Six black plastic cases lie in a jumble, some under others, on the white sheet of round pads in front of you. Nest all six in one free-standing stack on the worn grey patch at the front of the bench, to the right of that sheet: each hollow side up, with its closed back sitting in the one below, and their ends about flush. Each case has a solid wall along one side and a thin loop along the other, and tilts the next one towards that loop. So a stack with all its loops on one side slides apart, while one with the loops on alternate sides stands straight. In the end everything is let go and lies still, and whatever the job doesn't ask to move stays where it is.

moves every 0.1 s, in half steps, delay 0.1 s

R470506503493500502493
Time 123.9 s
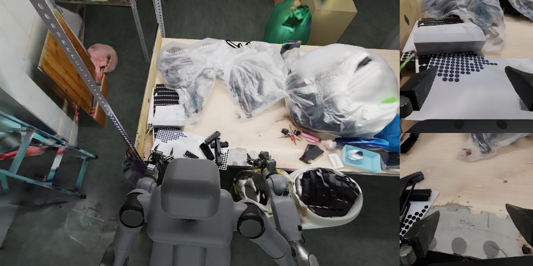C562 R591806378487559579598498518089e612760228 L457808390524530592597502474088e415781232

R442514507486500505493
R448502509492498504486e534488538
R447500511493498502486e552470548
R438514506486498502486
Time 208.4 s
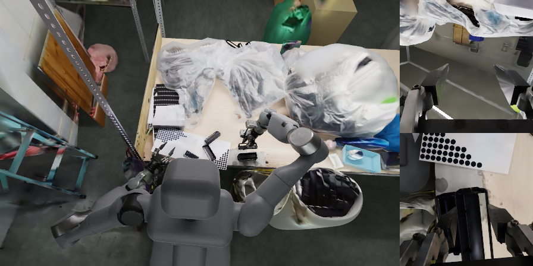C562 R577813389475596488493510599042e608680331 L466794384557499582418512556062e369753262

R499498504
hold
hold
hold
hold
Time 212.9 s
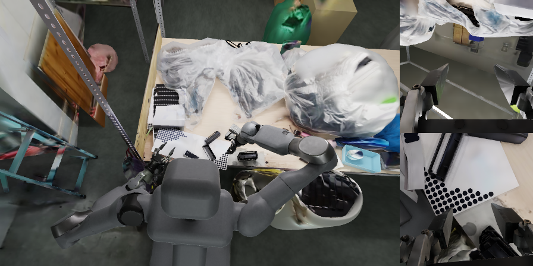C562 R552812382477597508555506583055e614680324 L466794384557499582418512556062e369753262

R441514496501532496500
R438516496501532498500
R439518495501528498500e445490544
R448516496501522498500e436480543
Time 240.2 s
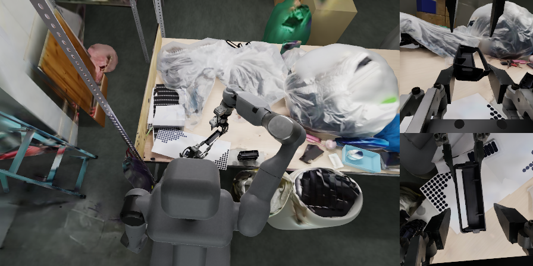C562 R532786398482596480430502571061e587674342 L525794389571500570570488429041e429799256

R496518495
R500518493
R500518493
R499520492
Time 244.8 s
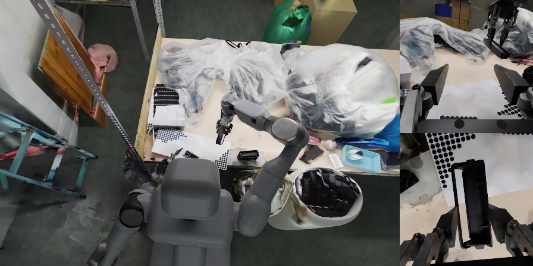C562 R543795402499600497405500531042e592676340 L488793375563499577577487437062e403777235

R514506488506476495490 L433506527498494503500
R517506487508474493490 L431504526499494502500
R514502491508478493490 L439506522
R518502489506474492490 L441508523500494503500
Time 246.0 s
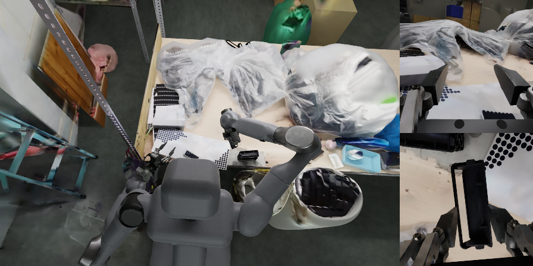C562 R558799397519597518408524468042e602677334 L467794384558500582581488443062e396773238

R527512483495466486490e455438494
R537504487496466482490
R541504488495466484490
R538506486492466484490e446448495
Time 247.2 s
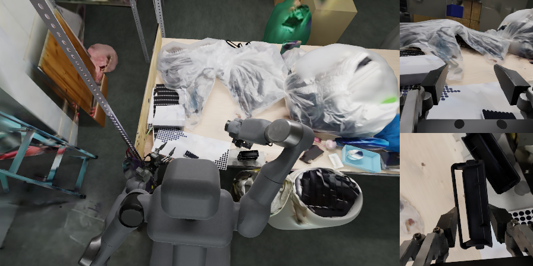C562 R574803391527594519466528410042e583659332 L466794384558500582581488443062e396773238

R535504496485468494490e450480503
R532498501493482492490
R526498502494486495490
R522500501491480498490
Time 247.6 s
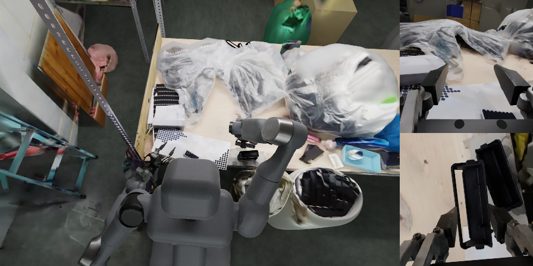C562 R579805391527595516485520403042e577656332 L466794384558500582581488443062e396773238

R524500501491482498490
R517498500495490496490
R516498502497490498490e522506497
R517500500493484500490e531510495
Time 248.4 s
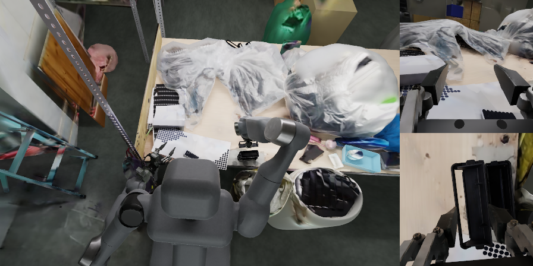C562 R584805390525596512508510401042e580657332 L466794384558500582581488443062e396773238

R506500499e514504498
hold
hold
hold
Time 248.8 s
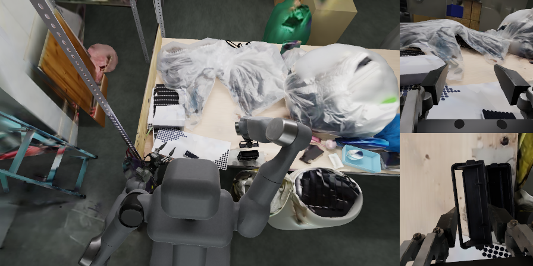C562 R584805390525596512508510401042e581657332 L466794384558500582581488443062e396773238

R505504476
R508508459
R507508460
R505508469
R505510474503500500490e523502489
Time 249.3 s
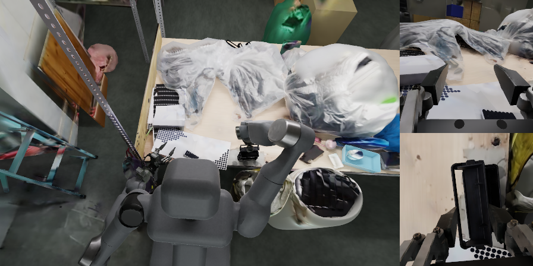C562 R585807384525596512508510401042e583657330 L466794384558500582581488443062e396773238

R506512472e523504489
R501510476
R502504487
R503506492
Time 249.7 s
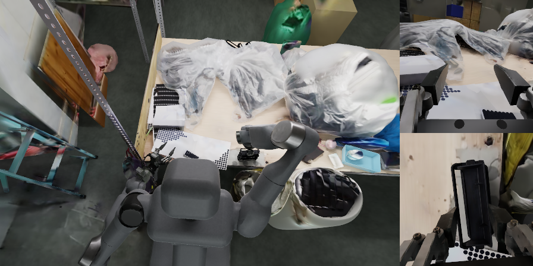C562 R585809380525596513508511401042e586657329 L466794384558500582581488443062e396773238

R502510497
R502516497
R502518497
R501514498
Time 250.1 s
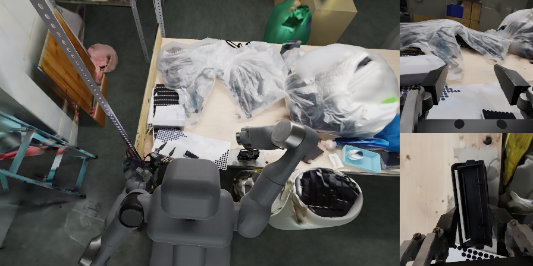C562 R586811379525596513509511401042e586658330 L466794384558500582581488443062e396773238

R500506500500500500514
R500502500500500500514
R502500501500500500511
hold
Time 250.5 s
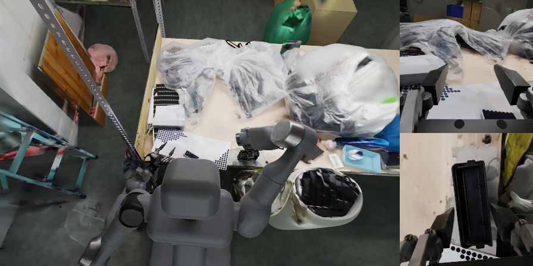C562 R586812379525596512509511401052e586659331 L466794384558500582581488443062e396773238

hold
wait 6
R497484500
R496468499
R493446500
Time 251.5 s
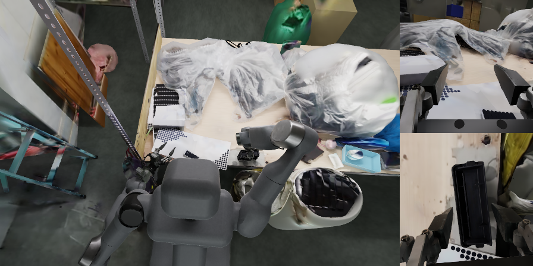C562 R586811379525596512508510401054e586658329 L466794384558500582581488443062e396773238

R491434496
R504420508
R516414519
R523438527
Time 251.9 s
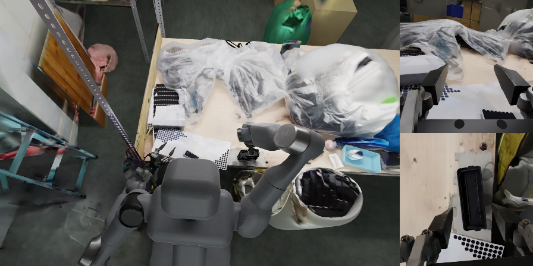C562 R585798378525596511509509401054e585651322 L466794384558500582581488443062e396773238

R521466525
R519486514
R516490512
R514490511
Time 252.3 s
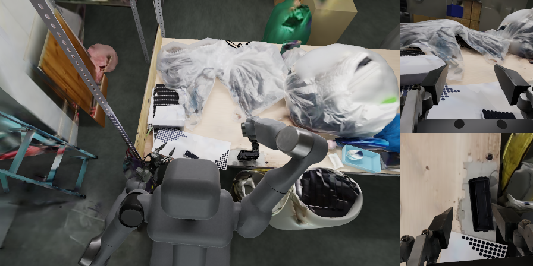C562 R589792382525596512509510401054e585648318 L466794384558500582581488443062e396773238

R512490511
R512490511
R512492511e515504493
R510494507e516504495
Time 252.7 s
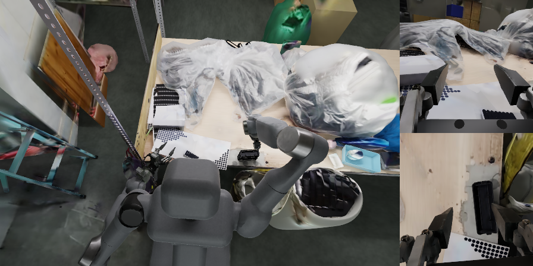C562 R591790384525596512509510401054e585648317 L466794384558500582581488443062e396773238

R502496504
hold
hold
hold
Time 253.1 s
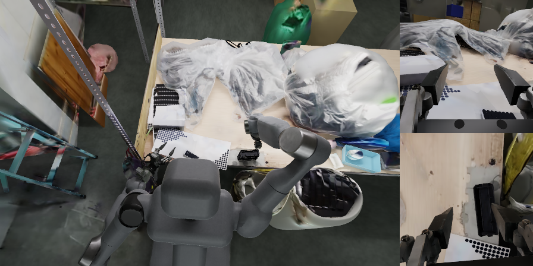C562 R592790385525596512509510401054e587649317 L466794384558500582581488443062e396773238

hold
hold
hold
hold
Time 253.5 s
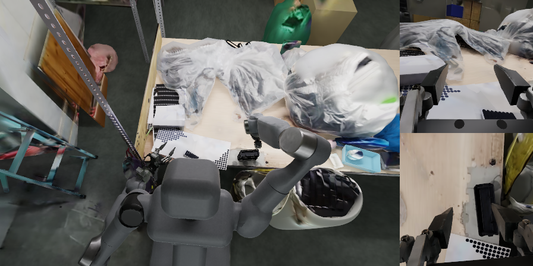C562 R592789385525596512509511401054e587649317 L466794384558500582581488443062e396773238

hold
hold
hold
hold
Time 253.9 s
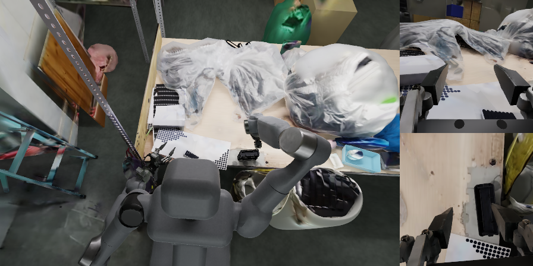C562 R592789385525596512509511401054e587649317 L466794384558500582581488443062e396773238

hold
hold
hold
hold
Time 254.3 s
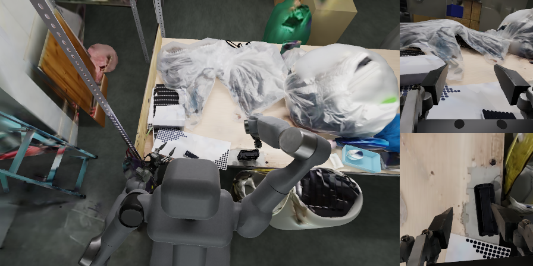C562 R592789385525596512509511401054e587649317 L466794384558500582581488443062e396773238

done
